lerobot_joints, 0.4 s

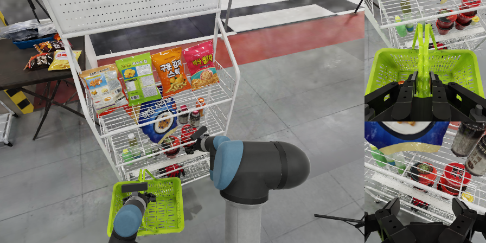R joints -201 -45 108 -188 -65 -37, 729 -270 713, 63 21 -75, 38 -92 7, 85. L joints -222 -67 135 -191 -74 -24, 521 47 770, 56 -15 -81, -25 -97 1, 19. Camera 149 -1 1634, 62 -22 -76, -34 -94 0
{"right_j1.pos": -200.5, "right_j2.pos": -45.0, "right_j3.pos": 107.9, "right_j4.pos": -187.8, "right_j5.pos": -65.4, "right_j6.pos": -36.9, "right_grip.pos": 100, "left_j1.pos": -222.3, "left_j2.pos": -67.2, "left_j3.pos": 135.5, "left_j4.pos": -190.9, "left_j5.pos": -74.5, "left_j6.pos": -23.5, "left_grip.pos": 23}

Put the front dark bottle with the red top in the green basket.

{"right_j1.pos": -203.5, "right_j2.pos": -39.0, "right_j3.pos": 99.0, "right_j4.pos": -196.6, "right_j5.pos": -70.1, "right_j6.pos": -18.9, "right_grip.pos": 100, "left_j1.pos": -222.3, "left_j2.pos": -67.2, "left_j3.pos": 135.5, "left_j4.pos": -190.9, "left_j5.pos": -74.5, "left_j6.pos": -23.5, "left_grip.pos": 0}
